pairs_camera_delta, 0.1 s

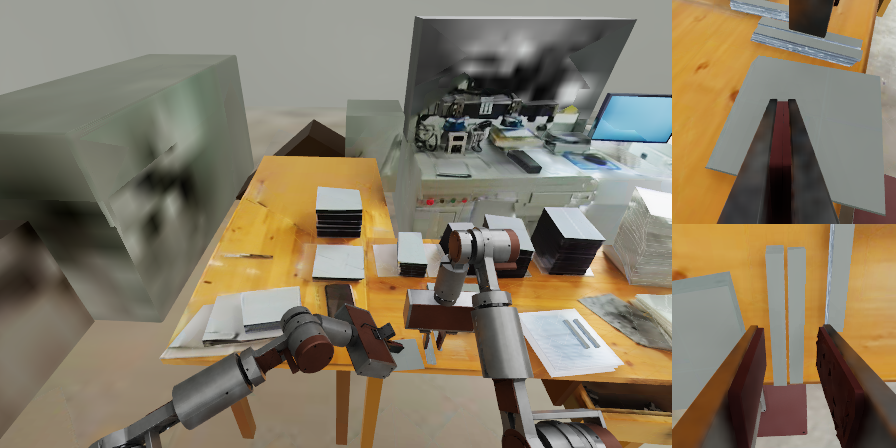R 229 283 764, 0 81 58, 100 4 -5, 24. L 146 297 768, 74 38 56, 31 55 -78, 0. Base. Camera 710, 0 -82 -58

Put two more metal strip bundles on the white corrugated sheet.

R: position x=+0 y=+0 z=+1 rotation rx=+0.2 ry=+0.0 rz=+0.0 grip=+1 | L: position x=+0 y=+0 z=+0 | base forward=+0 left=+0 turn_left=+0.0
